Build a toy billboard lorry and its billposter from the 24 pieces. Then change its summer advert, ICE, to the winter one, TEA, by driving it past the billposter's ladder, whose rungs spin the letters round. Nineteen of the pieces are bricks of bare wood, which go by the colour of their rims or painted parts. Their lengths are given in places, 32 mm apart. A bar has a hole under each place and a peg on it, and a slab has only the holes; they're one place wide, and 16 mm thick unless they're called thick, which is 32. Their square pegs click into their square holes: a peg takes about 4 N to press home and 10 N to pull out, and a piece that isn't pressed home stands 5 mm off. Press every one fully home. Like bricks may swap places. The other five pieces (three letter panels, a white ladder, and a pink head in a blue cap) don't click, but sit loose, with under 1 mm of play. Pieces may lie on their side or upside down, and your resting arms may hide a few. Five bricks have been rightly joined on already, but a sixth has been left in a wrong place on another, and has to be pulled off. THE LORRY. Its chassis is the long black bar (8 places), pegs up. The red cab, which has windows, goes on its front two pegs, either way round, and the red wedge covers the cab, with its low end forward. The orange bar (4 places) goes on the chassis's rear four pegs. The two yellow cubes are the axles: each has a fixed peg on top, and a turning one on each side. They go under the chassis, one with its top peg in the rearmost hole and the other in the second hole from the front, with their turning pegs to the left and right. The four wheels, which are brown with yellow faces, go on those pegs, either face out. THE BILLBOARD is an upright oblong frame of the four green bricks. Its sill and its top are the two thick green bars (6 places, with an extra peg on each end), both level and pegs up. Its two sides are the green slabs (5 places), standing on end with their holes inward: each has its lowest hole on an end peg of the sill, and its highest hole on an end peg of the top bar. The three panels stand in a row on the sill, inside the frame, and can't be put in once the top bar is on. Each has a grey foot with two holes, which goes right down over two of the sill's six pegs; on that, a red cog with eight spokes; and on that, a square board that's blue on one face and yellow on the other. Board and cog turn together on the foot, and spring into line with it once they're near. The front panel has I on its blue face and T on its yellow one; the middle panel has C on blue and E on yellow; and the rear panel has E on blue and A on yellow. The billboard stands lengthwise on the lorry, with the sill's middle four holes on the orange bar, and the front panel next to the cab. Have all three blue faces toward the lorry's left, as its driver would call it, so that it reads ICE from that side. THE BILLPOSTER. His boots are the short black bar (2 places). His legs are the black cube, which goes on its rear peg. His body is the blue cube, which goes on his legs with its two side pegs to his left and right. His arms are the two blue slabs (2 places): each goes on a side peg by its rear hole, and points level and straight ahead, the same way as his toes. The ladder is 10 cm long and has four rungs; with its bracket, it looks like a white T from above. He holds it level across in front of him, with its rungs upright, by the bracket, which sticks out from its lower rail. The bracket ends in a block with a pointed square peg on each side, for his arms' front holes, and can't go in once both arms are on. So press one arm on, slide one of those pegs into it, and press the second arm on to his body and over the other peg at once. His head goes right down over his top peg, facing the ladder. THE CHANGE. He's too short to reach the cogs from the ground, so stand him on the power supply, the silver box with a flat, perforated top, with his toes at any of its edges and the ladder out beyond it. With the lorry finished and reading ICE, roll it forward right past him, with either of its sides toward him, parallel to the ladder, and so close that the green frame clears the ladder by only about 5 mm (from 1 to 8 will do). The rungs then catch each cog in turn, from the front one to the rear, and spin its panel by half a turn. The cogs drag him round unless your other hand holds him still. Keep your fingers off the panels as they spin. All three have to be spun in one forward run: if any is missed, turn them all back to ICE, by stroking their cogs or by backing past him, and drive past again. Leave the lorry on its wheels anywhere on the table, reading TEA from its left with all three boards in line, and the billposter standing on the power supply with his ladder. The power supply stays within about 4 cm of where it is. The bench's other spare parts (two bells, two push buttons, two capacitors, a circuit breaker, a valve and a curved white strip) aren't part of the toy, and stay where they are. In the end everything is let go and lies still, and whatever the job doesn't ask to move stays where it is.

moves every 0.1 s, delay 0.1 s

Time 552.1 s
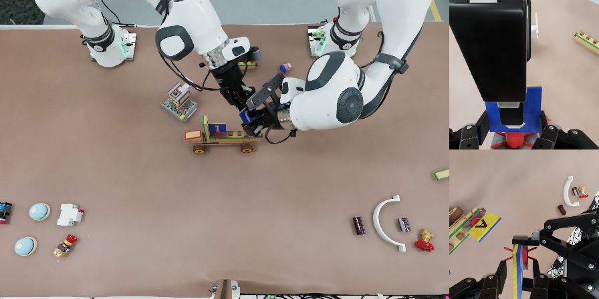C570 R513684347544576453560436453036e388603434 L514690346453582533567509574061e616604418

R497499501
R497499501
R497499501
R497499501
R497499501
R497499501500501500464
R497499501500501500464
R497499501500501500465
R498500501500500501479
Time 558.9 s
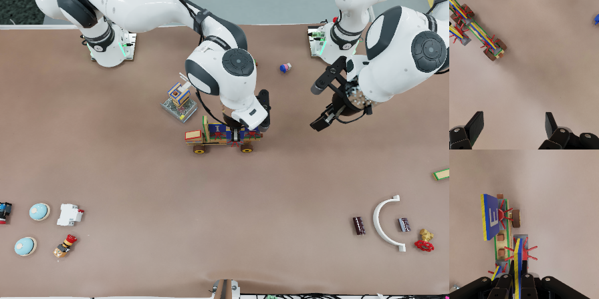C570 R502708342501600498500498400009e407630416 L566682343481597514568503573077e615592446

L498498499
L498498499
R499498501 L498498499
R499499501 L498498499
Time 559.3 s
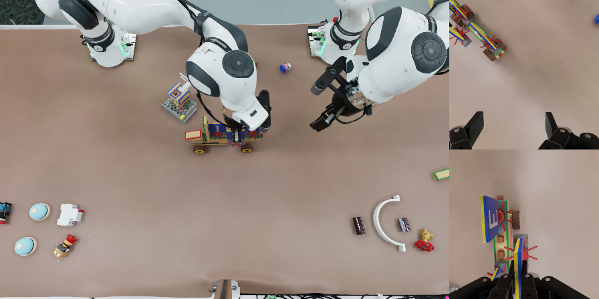C570 R503708341501600499501499400009e407631416 L566682342480597514568504573077e615592446

R498499501 L498498499
R498500501
R498500501
hold
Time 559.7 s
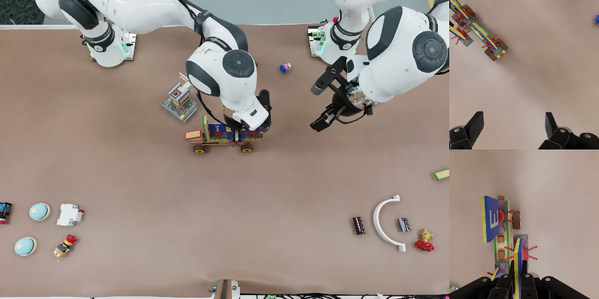C570 R503708341501600499502499400009e407631416 L565682342480597513568504573077e615592446

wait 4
R499501509
R499503516
R499505521
R498504523
R498504521
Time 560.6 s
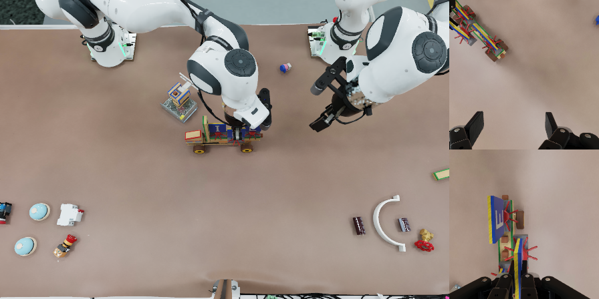C570 R503709345500600500503500400009e407629417 L565682342480597513569504573077e615592445

R497503518
R496503516
R496503515499503499492
R497503515499503499492
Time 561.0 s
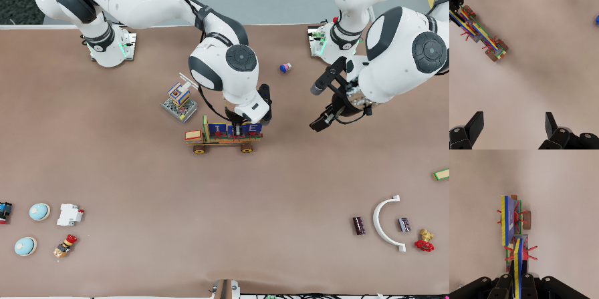C570 R503710348500600500504500400009e406627418 L565682342480597514569504573077e615592445

R497503515499503499492
R498502512499503499492
R498501509
R498500507
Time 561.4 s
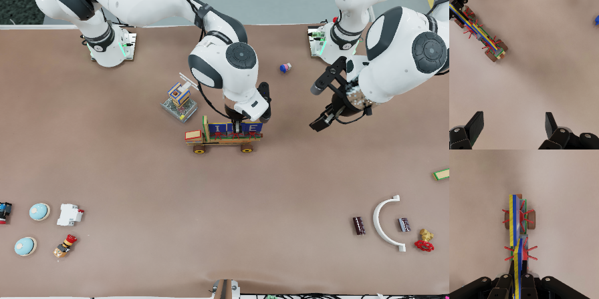C570 R503711351499600500503500400009e406625419 L565682342480597514569504573077e615592445

R498500505
R499500505
R497500505
R496501505
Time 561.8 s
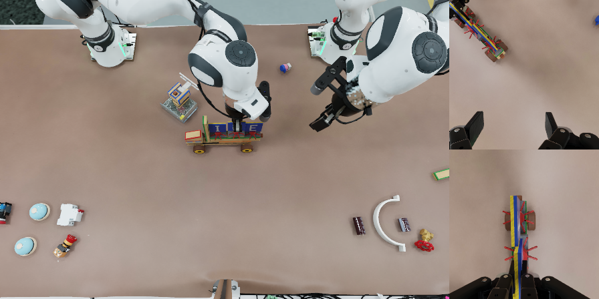C570 R504711351500600499501499400009e405624420 L565682342480597514569504573077e615592445

R496502503
R497502501
R499502499
hold
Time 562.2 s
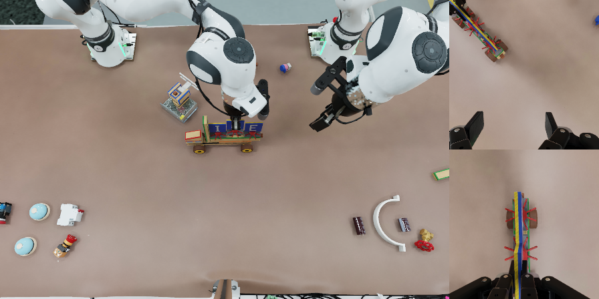C570 R502711352500600499501499400009e404622420 L565682342480597514569504573077e615592445

R502501499
R503500500
R503501500
R502501499
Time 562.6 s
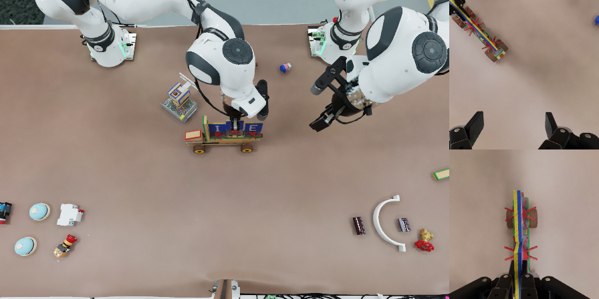C570 R502711353500600499501499400009e404622420 L565682342480597514568504573077e615592445

R502501499
R502501498
R502501498
R502501498
R502503498
R502505498
R502504498
R502503498
R502501498
R502500498
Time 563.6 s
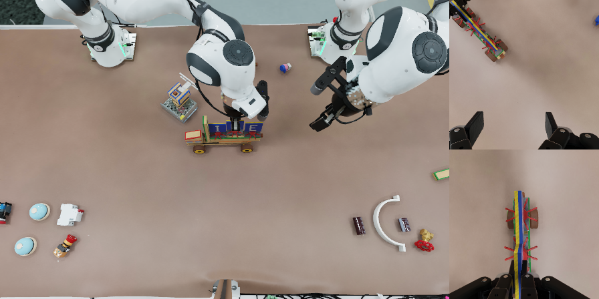C570 R502712353500600499501499400009e404623420 L565682342480597514568504573077e615592445

R502500498
R502500498
R502500498
R502500498
R501500498
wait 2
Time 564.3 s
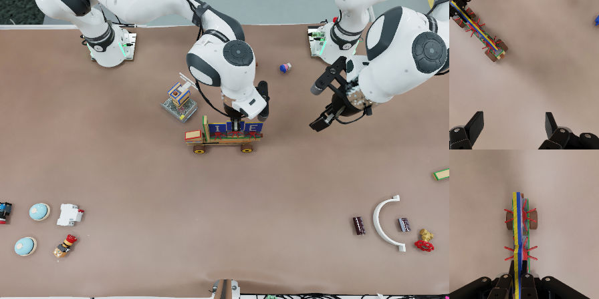C570 R503712352501600499501499400009e404623420 L565682342480597514568504573077e615592445

R500501500
R500502500
hold
hold
hold
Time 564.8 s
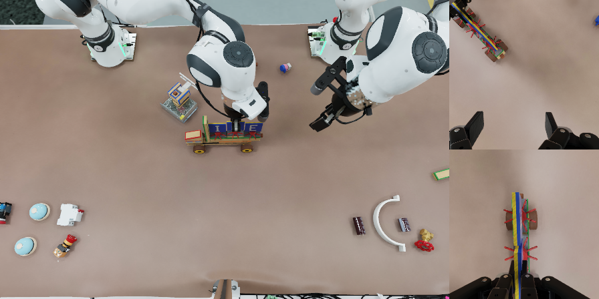C570 R503713352501600499500499400009e404623420 L565682342480597514568504573077e615592445

hold
R500501500
R500502500
R500502500
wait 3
R500502500
R500503500
R499503500
R499502500
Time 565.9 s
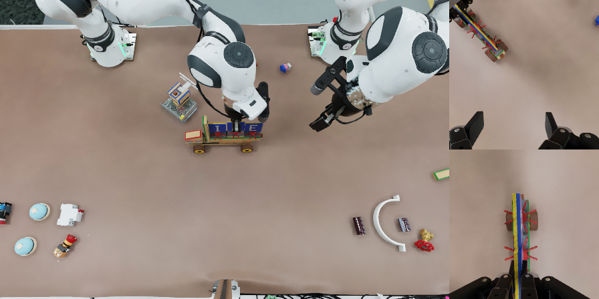C570 R503713352501600499501499400009e405624419 L565682342480597514568504573077e615592445

R498501499
R498501499
R498501499
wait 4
R499501500
R500501500
R500502501
R500504501
R500505500
R500506500
R499506500
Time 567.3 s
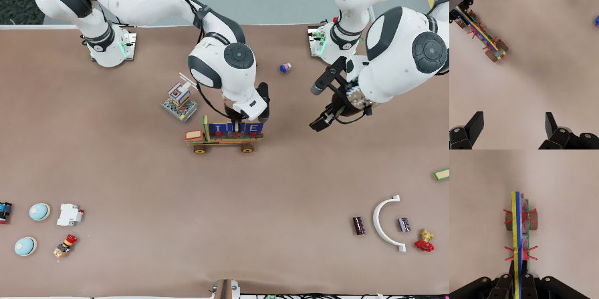C570 R503714352501600499501499400009e405624419 L565682342480597514568504573077e615592445

R499506500
R499502500
hold
R499498499
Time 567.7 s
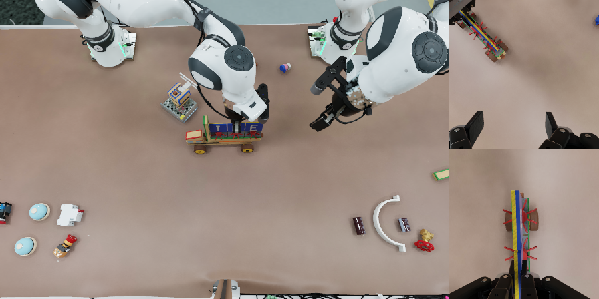C570 R503716352501600499501499400009e405624419 L565682342480597514568504573077e615592445

R499498499
R499498499
R499498500
R499498500
R499498500
R499498500
R499498500
R499498500
R499498500
R499498500
R499498500
R499498500
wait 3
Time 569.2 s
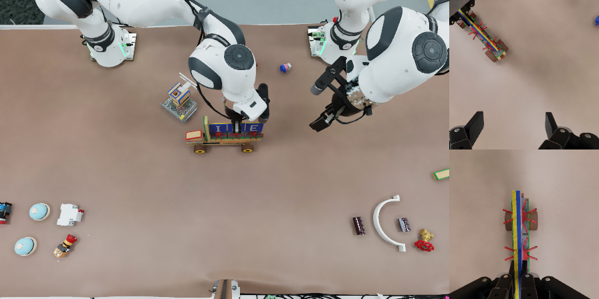C570 R503715352501600499501499400009e405624419 L565682342480597514568504573077e616592445

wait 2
L503503499e500500500
L511509497500496498500e501500500
L523519493499491497500e503500499
L536533489499486495500e505500498
L550546487498481492500e507500497
L559556487498478491500e508501496
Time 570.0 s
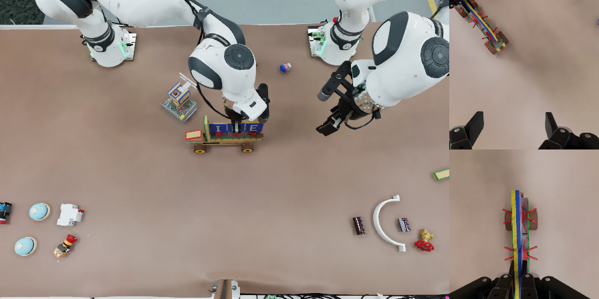C570 R503715352500600499501499400009e405624419 L574687339481597512559502581077e617592445

L564563491497475490500e509501495
L567566495497474489500e509501494
L568568501498474489500e509501493
L565567507498475490500e509502492
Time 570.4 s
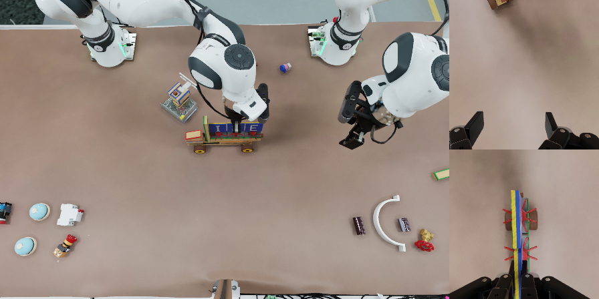C570 R503715352500600499501499400009e405624419 L593701337487599507538499593077e619592444

L561564511498476491500e509502492
L555559514497478491500e508502492
L549552516497481492500e507502493
L540544516497484493500e505502494
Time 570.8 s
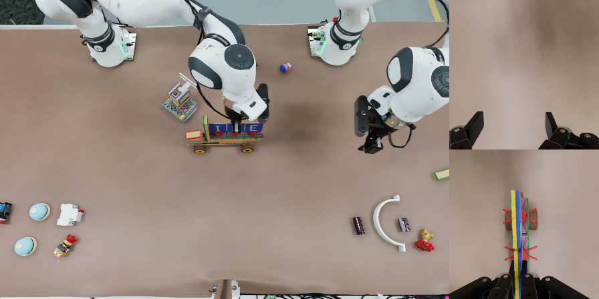C570 R503715352500600499501499400009e405624419 L615720341495600502510498600077e621592443

L530535515498488495500e504501495
L519525510498493496500e502501495
L509517505499497497500e501501495
L502511501
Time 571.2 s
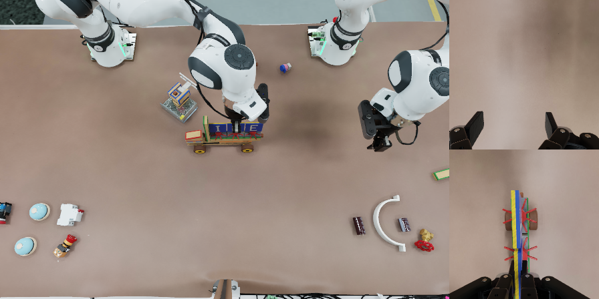C570 R503715352500600499501499400009e405624419 L623726345498600501499499600077e623592443

L498509499
L496508498
L496508498
L497508498
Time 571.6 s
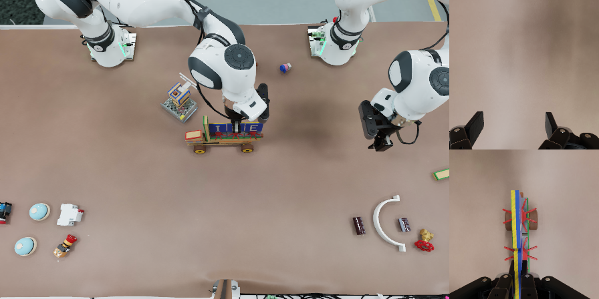C570 R503715352500600499501499400009e405624419 L624727345499600501498499600077e623593443

L497508499
L498507500
L499505500
hold
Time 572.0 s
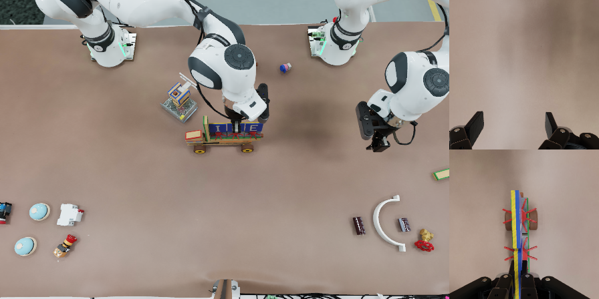C570 R503715352500600499501499400009e405624419 L623729345500600501499499600077e623593442

hold
L501498500
L501498500
L500498500
L500498500
L500498500
L500498500
L500498500
L500498500
R500500500500499500516 L500498500
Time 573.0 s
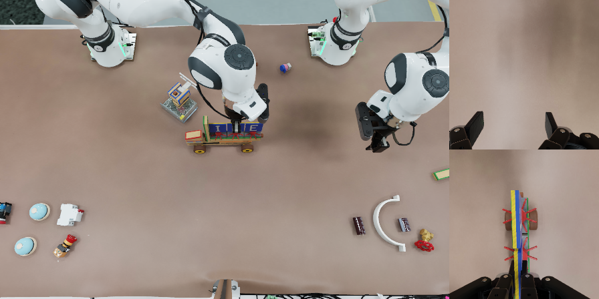C570 R503715352500600499501499400009e405624419 L623729345500600501499499600077e623593441

R500500500500499500516 L500498500
R500500500500499500516 L500498500
R500500500500499500508 L500498500
R501495501 L486498503500500500489
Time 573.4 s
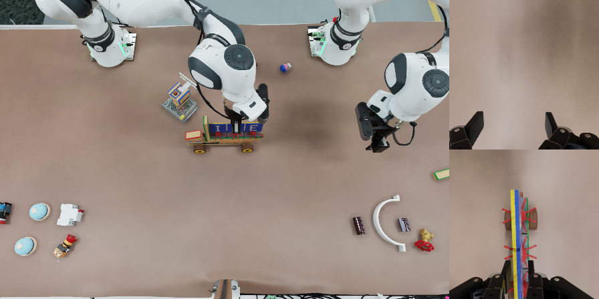C570 R503715352500600499501499400024e405624419 L623729345500600501499499600077e623593441

R501489501 L471498506500500499489
R501484501 L457499509500500499489
R501485501 L463499510
R502483500 L463500512
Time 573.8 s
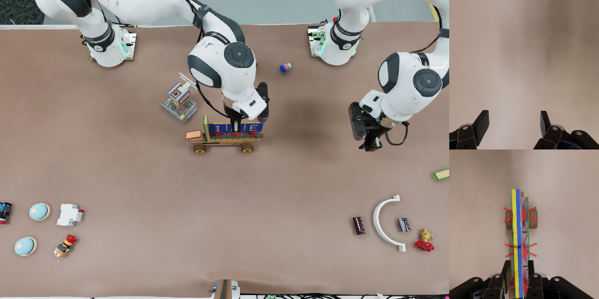C570 R502712352500600499501499400024e404623420 L613729345500600500499500600066e622593442

R503482500 L465500514
R503481499 L461501515501500498500
R504485499 L470501514
R504484499501499498500 L467500514
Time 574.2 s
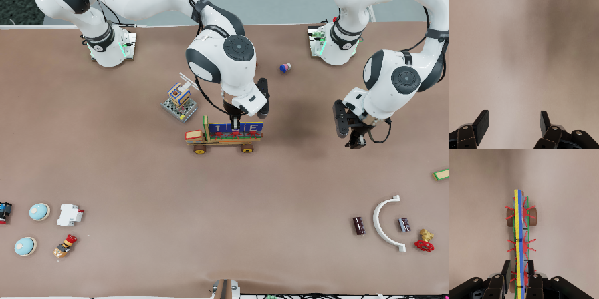C570 R502708352499600498501498400024e404622421 L602729347501600500499500600066e619593442

R504484500 L466500515
R504481500 L461500516501500498500
R504484501 L470500514
R501481501502499495540 L468501516
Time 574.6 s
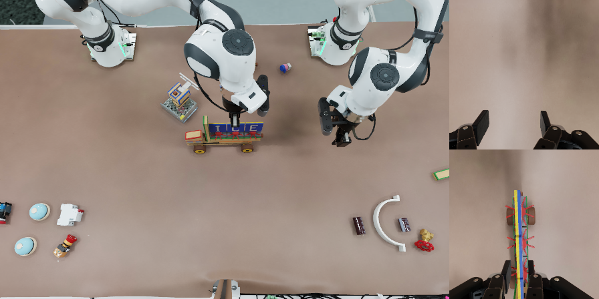C570 R501704352500600497501497400024e403620421 L592729349501600500499500600066e617593443

R498479501502499492540 L467501517
R495476501503499489540 L462501519502500498500
R495481503503499490529 L471501516502500498500
R493485504502499489517 L469501518502500498500
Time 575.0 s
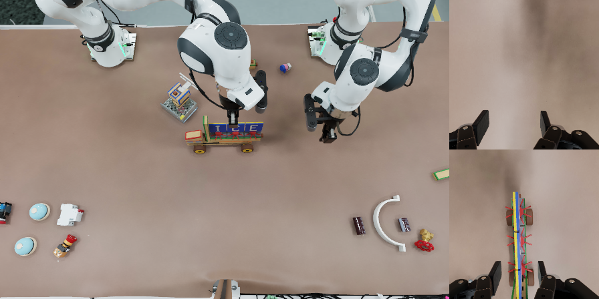C570 R500697351505600498500498400062e399617422 L579729353502600500499500600066e615593443

R493488506502499488500 L468501519
R492489507502498487500 L463501522
R493492507502499490500 L471501518
R491494506501499489500 L471501521
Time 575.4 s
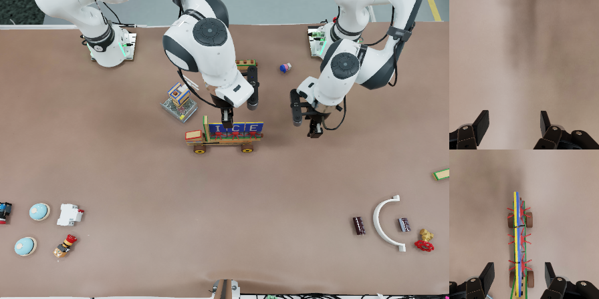C570 R497694351514599499501499400066e393611425 L569729358503600500499500600066e613593444

R492496505501499487500 L470501523
R491497505501499485500 L466501526
R491497503501499489500 L473501522
R489497503501500489500 L472501524501500498500
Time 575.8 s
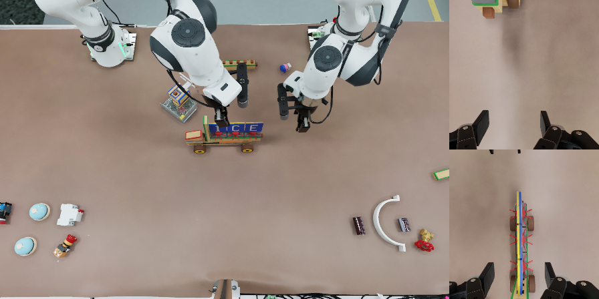C570 R494694351523597499501499400066e388606427 L559729364503600500499500600066e612593445

R491496503501500487500 L472502526
R491496503501500485500 L467502530
R491496501500500488500 L475502524
R489495500500500488500 L475502526
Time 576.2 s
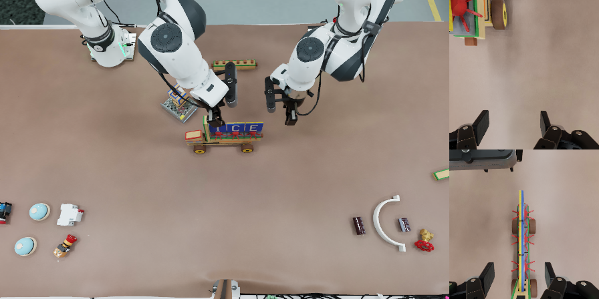C570 R491694352532595501502500400066e383603430 L550729371504600499498501600066e610593446

R490494500500501487500 L475502528
R490493500500501486500 L471502532
R491494499499501489500 L477502526
R490494498499501489500 L476502529
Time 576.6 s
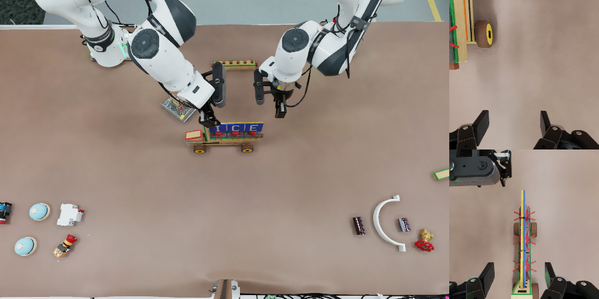C570 R487694352541591502502501400066e379600433 L541729379504600499498501600066e608593448

R491493498499501487500 L475502530
R490492497499501485500 L472503534
R491492496498502489500 L478503528
R489492495498502489500 L477503530
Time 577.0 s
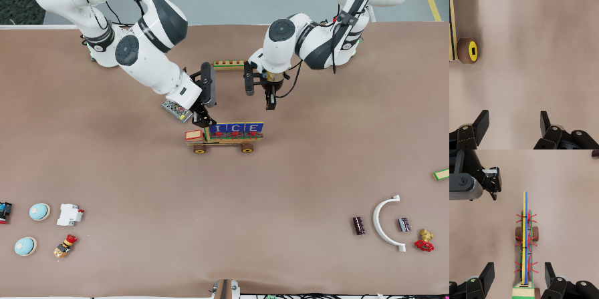C570 R485694353549587503503502400066e377598435 L535729386504600499498501600066e607592449

R490491496498502488500 L477503531501500499500
R489491496499502486500 L473503536
R490492495498502489500 L479503529
R489492494498502489500 L479504532
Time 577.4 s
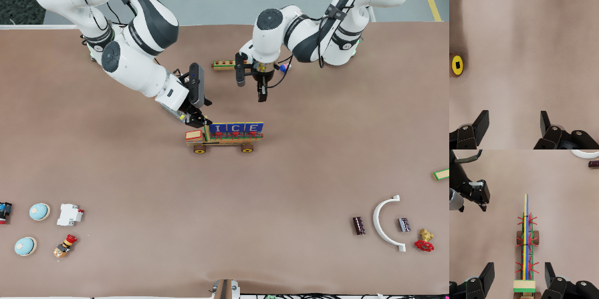C570 R482694353558582504503502400066e375597438 L528728395504600498498502600066e606592450

R490491494498502488500 L479506534
R489491494498502486500 L477507539502500500500
R490491493498503490500 L482507532
R489491494498503490500 L483510535
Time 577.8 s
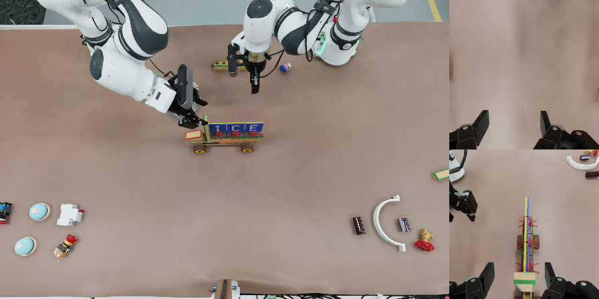C570 R479694353565576504504502400066e373596439 L521728404504600498498503600066e605592452

R490490495499502488500 L484513537
R489490496499502486500 L482516543502500501500
R490490496499502489500 L485514535
R489495495499502489500 L484515537502501502500
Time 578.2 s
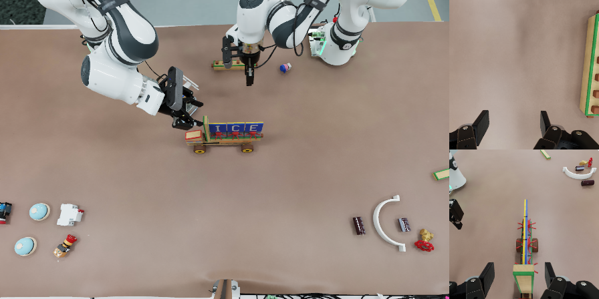C570 R475695353572569503503501400066e372595441 L517730414504600497498503600066e603593453

R490499496499501488500 L484516537502501502500
R489504496499501487500 L482518543502500502500
R491502495499501489500 L485516535503500502500
R492506493499502490500 L484517538503500502500
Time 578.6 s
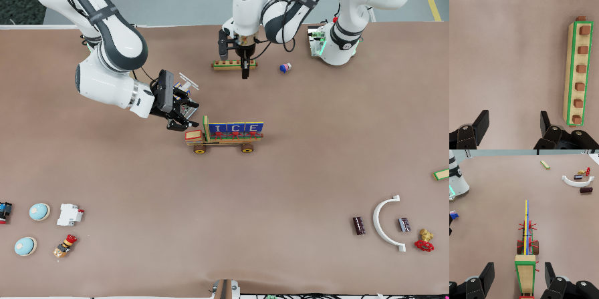C570 R471698354578562503503501400066e371595440 L513733426503600497498503600066e601593452

R494509491499502490500 L484517539503500502500
R496513491499502489500 L483518542503500502500e484507487
R497511490500502490500 L485516537504500502500e486506489
R498512488500502491500 L487515533503500502500
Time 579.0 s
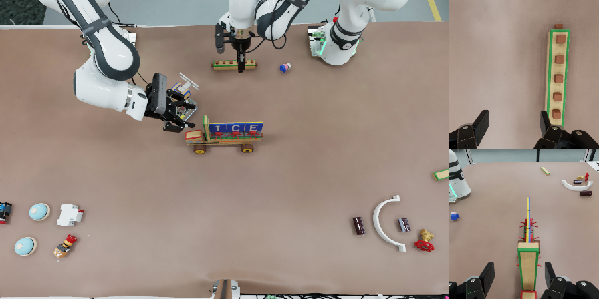C570 R469702355582558503503500400066e370596439 L510736435502600497498503600066e599594450

R500511487500502492500 L488513526
R501509487499502493500 L489512523
R502508487499502494500 L490512521503500501500
R502505488499502494500 L490511519503500501500
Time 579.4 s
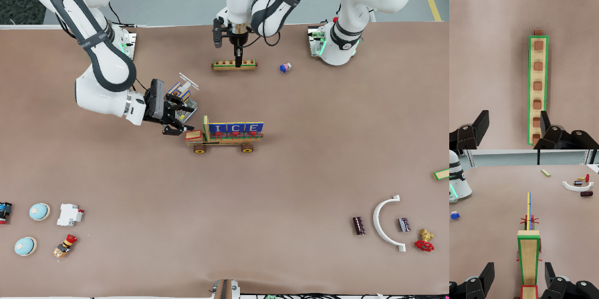C570 R467707355584555504504501400066e369597435 L507739442501600497498503600066e597595450

R502503487499503494500 L491510515503500501500
R502502487499503494500 L491509514503500501500
R502501487499503495500 L491508513503500501500
R502502487500503495500 L490508513
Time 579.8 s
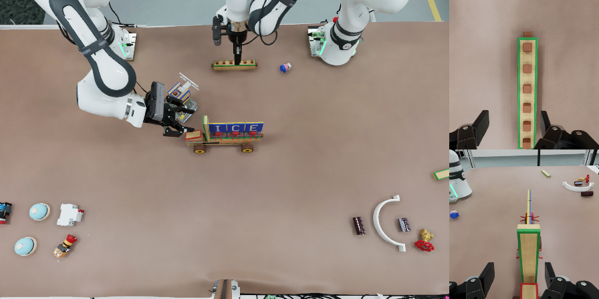C570 R467710355584553504504501400066e369598433 L507740446501600497499503600066e595596449

R501502487500503495500 L490508513
R502500487499503495500 L491507511
R502498487499503495500 L492507508
R502497487499503495500 L493506506
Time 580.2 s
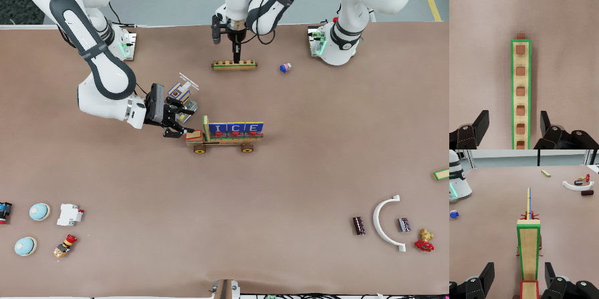C570 R467711355585553504504501400066e369599431 L506741448500600498499502600066e594596448

R502496487499503496500 L493505504
R502495487499502496500 L493505504
R502495488499502496500 L493505504
R503496488499502496500 L495505504
